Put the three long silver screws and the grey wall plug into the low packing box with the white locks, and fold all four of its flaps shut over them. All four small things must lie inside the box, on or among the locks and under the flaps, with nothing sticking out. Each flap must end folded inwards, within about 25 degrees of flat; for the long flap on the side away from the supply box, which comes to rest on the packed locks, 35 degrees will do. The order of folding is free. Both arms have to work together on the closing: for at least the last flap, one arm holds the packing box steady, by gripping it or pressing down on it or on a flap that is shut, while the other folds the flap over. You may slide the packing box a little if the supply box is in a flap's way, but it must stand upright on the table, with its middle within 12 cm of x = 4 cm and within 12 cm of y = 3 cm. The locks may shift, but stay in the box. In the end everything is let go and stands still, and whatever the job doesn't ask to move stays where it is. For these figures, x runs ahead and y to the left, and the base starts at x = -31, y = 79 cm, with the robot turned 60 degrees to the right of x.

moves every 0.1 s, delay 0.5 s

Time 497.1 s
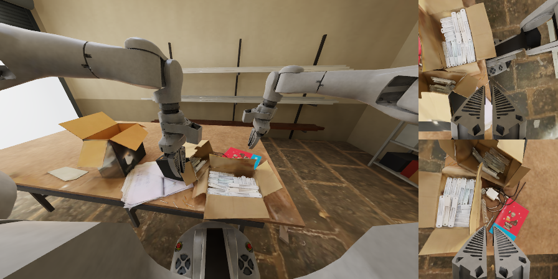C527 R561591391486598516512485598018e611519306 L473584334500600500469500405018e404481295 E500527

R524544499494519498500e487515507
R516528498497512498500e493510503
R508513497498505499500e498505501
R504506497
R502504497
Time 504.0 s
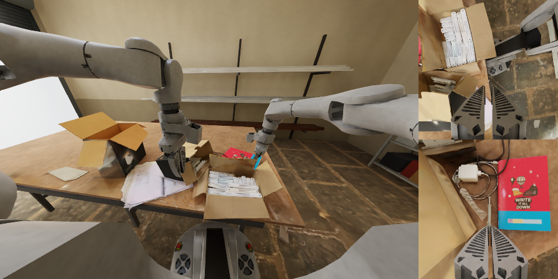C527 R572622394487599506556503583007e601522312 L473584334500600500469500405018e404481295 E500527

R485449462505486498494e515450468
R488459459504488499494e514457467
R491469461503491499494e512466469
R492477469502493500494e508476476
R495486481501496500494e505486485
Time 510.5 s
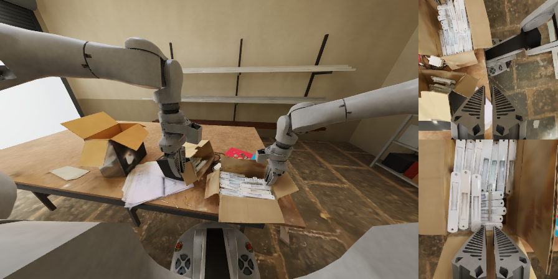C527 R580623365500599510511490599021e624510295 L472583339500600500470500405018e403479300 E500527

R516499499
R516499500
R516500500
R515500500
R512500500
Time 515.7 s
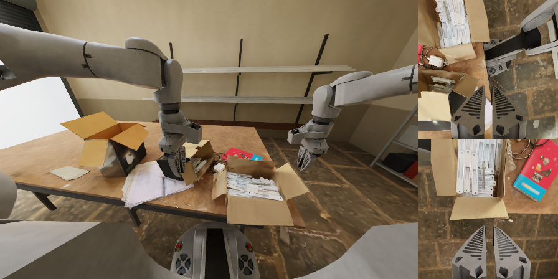C527 R616603364498600509521491597021e630501276 L472583339500600500470500405018e403479300 E500527

R501499501
hold
hold
L501502499e502499501
L505508499499501501500e508497507
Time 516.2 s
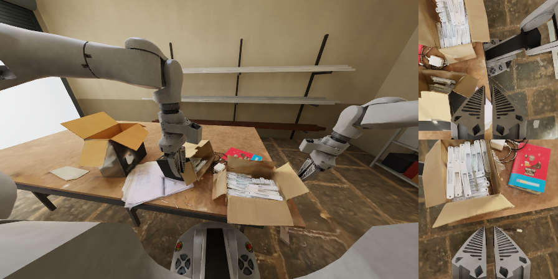C527 R618613363482597514534493594021e633513269 L472583339500600500470500405018e403479300 E500527

L511515498498502502500e518495514
L516523498497503504500e528493520
L518530496497503505500e538493525
L517537495498503507500e546494527
L514542495499503509500e554496527
L510545494499504511500e561499525
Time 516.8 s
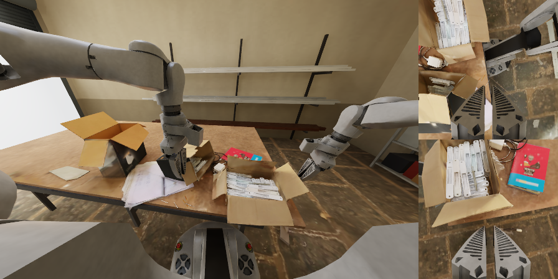C527 R619613363482597513534493594021e633513269 L474586339499600499469498405018e408478303 E500527

L506546495501504512500e566502521
L501546498503504513500e569505516
L494544501505504514500e570509510
L490539505507505514500e568512504
L488533508509506513500e564514498
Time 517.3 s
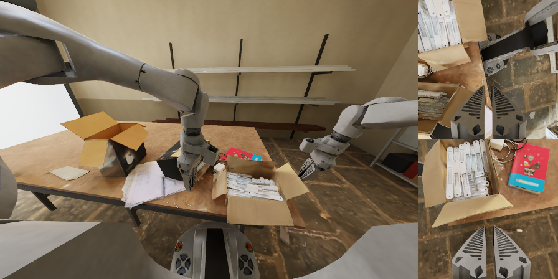C527 R618613363482597513534493594021e633513269 L481605337485599496465491407018e431477314 E500527

L488527511509506512500e559516493
L488521514509506511500e553517490
L491515515509506510500e546517489
L493510513508505508500e537515489
L495507509507504506500e527512491
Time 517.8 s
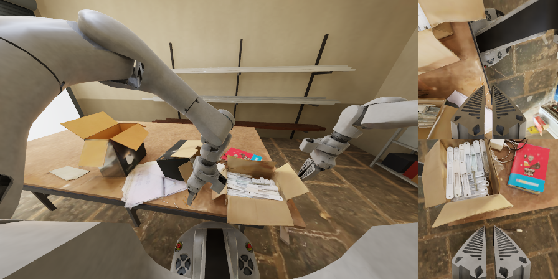C527 R618613363482597513534493594021e633513269 L477627338464593507461492408018e463481318 E500527

L497503506504503504500e516507494
L498501502e506503497
hold
hold
hold
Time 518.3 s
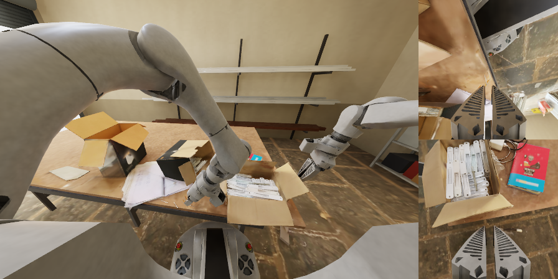C527 R618613363482597513534493594021e633513269 L472634345452584525454500411018e483487314 E500527

hold
L498502501
L496504502
L497504503
L498504503
L499504502
L500504501
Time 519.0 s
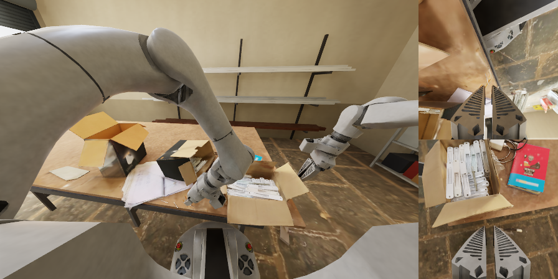C527 R618613363482597513534493594021e633513269 L471634346450583526453499412018e486489313 E500527

L501505501
L500505501
L500505501
L500505501
L500505501
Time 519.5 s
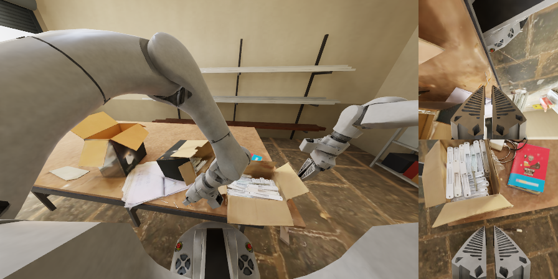C527 R618613363482597513534493594021e633513269 L469636347450582526453499412018e486490314 E500527

L501504501
L501503501
L501503501
L501504500
L501504500
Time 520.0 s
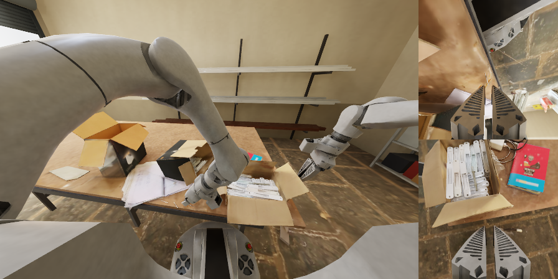C527 R618613363482597513534493594021e633513269 L468638348450582526453499412018e486491314 E500527

L501504500
L501504501
L502503501
L502502500
L502501499
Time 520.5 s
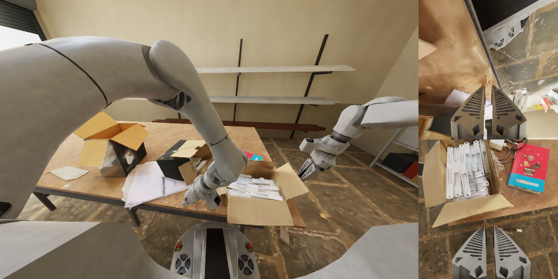C527 R618613363482597513534493594021e633513269 L468639348450582526453499412018e485492315 E500527

L502501499
L502501499
L502501499
L502501499
L502501499
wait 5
L502501499500500499495
L502501500500500499495
L500501498499500500495
L500501497499500500495
L500501498500500500495
L500501497500500500495
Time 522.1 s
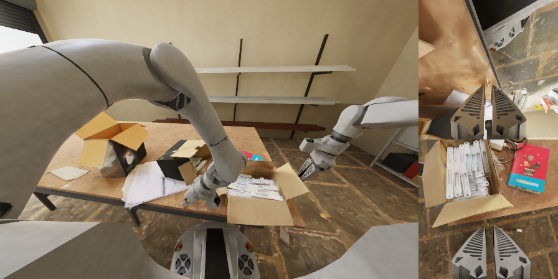C527 R618613363482597513534493594021e633513269 L468640349450583527453500412016e485493315 E500527

L499500497499500500495
L500500498
hold
hold
hold
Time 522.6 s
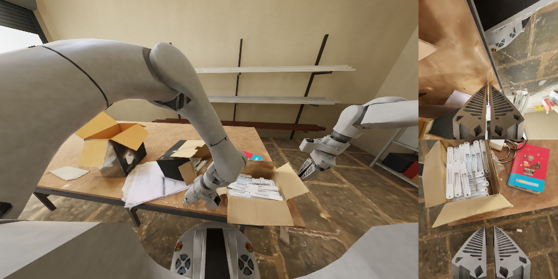C527 R618613363482597513534493594021e633513269 L468640349450583527453500412002e485493315 E500527

L502495497500499500507
L505490495
L505486495
L502487496
L500492498
L498496500
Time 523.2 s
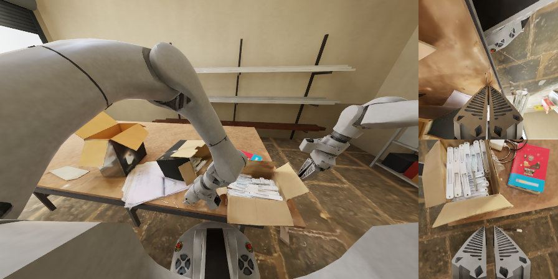C527 R618613363482597513534493594021e633513269 L469640348451583526453500412000e485492315 E500527

L498498500
L498498500
L498498500
L498498500
L498498500
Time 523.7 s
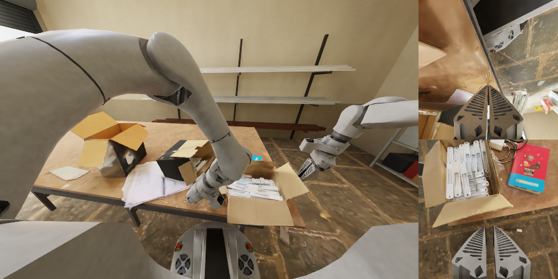C527 R618613363482597513534493594021e633513269 L471636346451583526453500412000e486489314 E500527

L498498500
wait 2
L499501501
L497503502
L496505502
L498507502
L499508502
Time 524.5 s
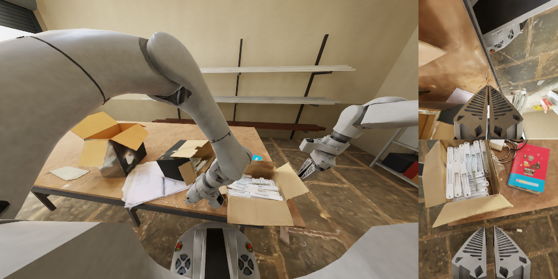C527 R618613363482597513534493594021e633513269 L470635346450583526453500412000e486490314 E500527

L499508503
L499508502
L500507502
L501505502
L502503502
L502503502500501499518
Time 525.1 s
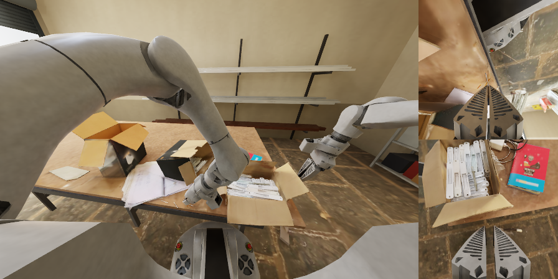C527 R618613363482597513534493594021e633513269 L468637347450582526454500411000e485491315 E500527

L502503502500501499518
L501502501500501499511
L501502500
L501502500
L502502500
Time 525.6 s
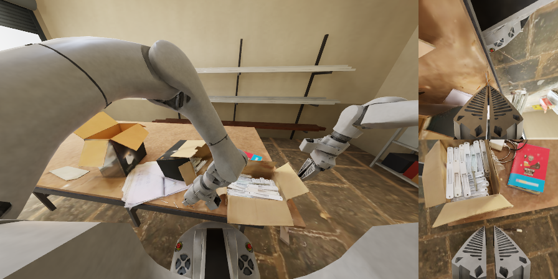C527 R618613363482597513534493594021e633513269 L468639348450583526454500411007e485492315 E500527

L502502500
L504497498
L507492496
L508488496
L506487497
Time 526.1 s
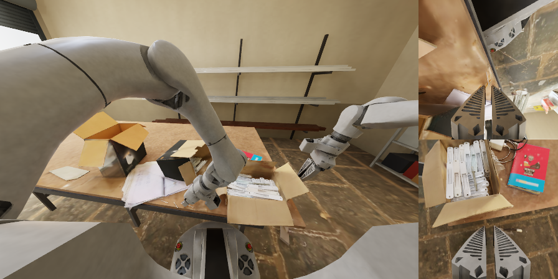C527 R618613363482597513534493594021e633513269 L468639348450583527453500412016e485491315 E500527

L503492498
L500497499
hold
hold
hold
L500502499
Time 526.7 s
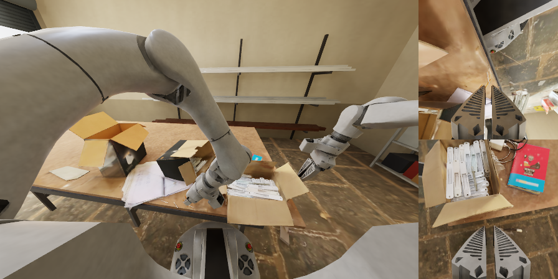C527 R618613363482597513534493594021e633513269 L471634347451583527453501412016e485489314 E500527

L500504499
L499506500
L499506500
L500505500
L499505501
L498505502
L499505502
L500506502
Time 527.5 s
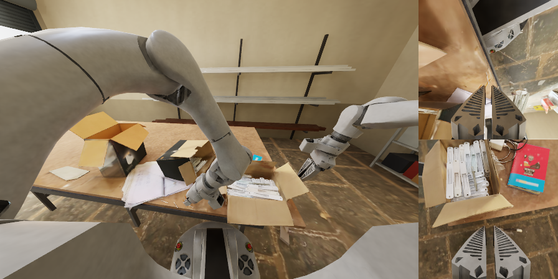C527 R618613363482597513534493594021e633513269 L471636346451583527453500412016e485489314 E500527

L500506502
L501505502
L501504502
L501505502
L501505502
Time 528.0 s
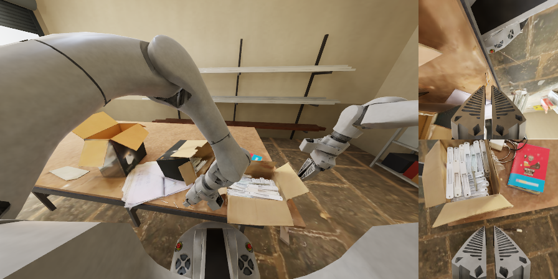C527 R618613363482597513534493594021e633513269 L470637346450583526453500412016e486491314 E500527

L501505502
L501505503
L502505503
L503504502
L503503502
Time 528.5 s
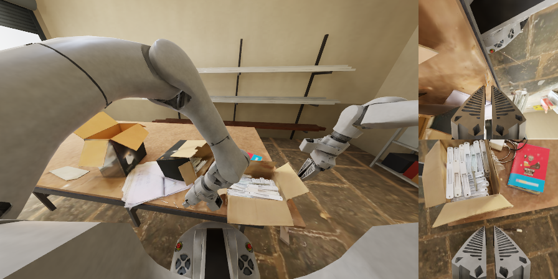C527 R618613363482597513534493594021e633513269 L469638346450583526453500412016e486492315 E500527

L502503502
L502503502
L502502502
L502502502
L502502502
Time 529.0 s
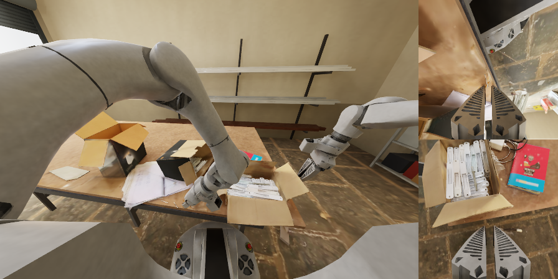C527 R618613363482597513534493594021e633513269 L469639346450583526453500412016e485492315 E500527

L502502502
L502502502
L502502502
L502501501
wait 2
L501501500499500500495
L501501500499500500495
L501501500500500500495
L500501498500499500495
L500501498500499500495
L499500498500500500495
L499500498499500500495
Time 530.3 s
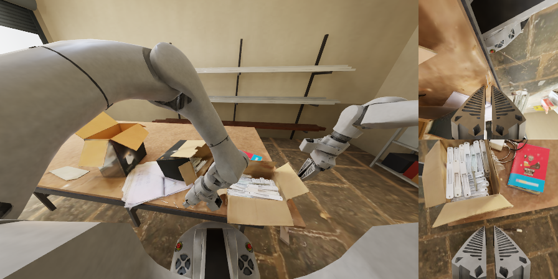C527 R618613363482597513534493594021e633513269 L469640347451583526453500412012e485493315 E500527

L499500497
L499500497
L499500497
L502495495500499500507
L504490494
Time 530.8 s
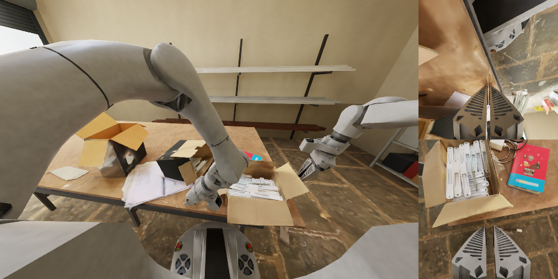C527 R618613363482597513534493594021e633513269 L469640348451583527453500412003e486493315 E500527

L505486496
L503487497
L500492498
L498496499
L497498499
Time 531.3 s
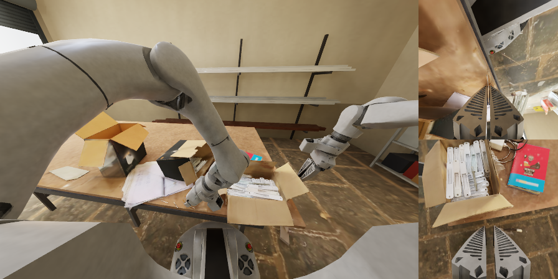C527 R618613363482597513534493594021e633513269 L471639346451583526453500412003e486492315 E500527

L498498499
L498498500
L498498500
L498498500
L498498500
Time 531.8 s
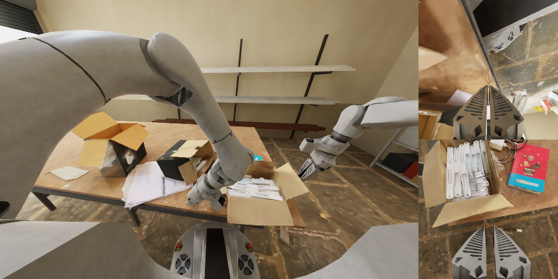C527 R618613363482597513534493594021e633513269 L472636345451583526453500412003e486489314 E500527

L498498500
L498498500
L498498500
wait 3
L505498504500503500500e500498499
L519492514502510497500e497492498
L538483526505518494500e493483496
L556475533507524492500e490477494
L569467532508528490500e488474492
L575461524509529489500e486473491
L572459515509526490500e487476491
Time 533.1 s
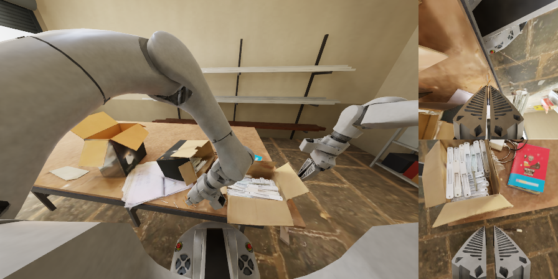C527 R618613363482597513534493594021e633513269 L475634348453583530448501415004e485487313 E500527

L560463508508521492500e489481492
L537476502505514495500e493488494
L514490500502506499500e497494497
L505498500
L503500500
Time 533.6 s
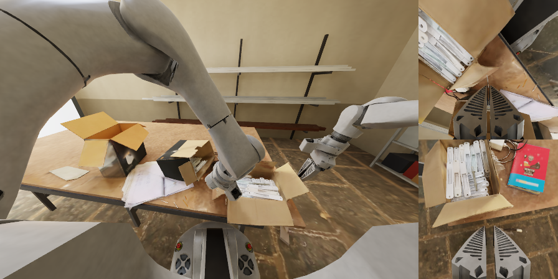C527 R618613363482597513534493594021e633513269 L510617361489582557417524450004e480477310 E500527

L503500500
L503500500
L503499501
L503500501
L503500501
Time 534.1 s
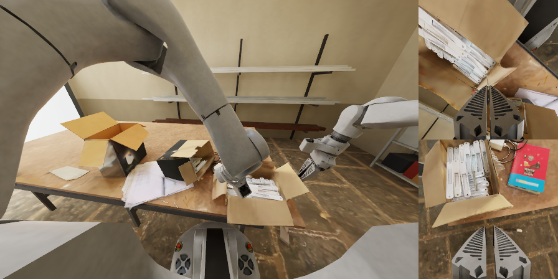C527 R618613363482597513534493594021e633513269 L519611362499579561413529461003e478473308 E500527

L503500501
L503500501
L503500501
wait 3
L517511504499503498500e505508504
L548530511499511496500e517525509
L554535509499513496500e520530509
L529522499499507498500e512518504
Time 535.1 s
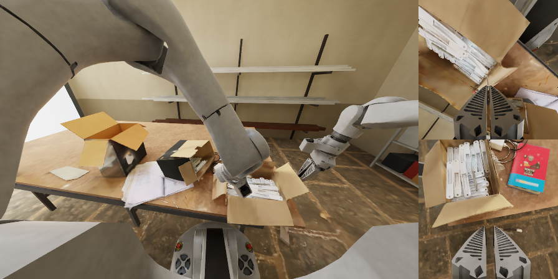C527 R618613363482597513534493594021e633513269 L520611362500579561412529461003e479475308 E500527

L508507497
hold
hold
hold
L499500500500500500515
L499500500500500500515
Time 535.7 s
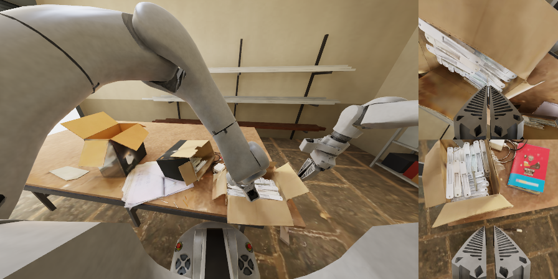C527 R618613363482597513534493594021e633513269 L536621365511580560410533473003e484481310 E500527

L499500500500500500509
hold
hold
hold
hold
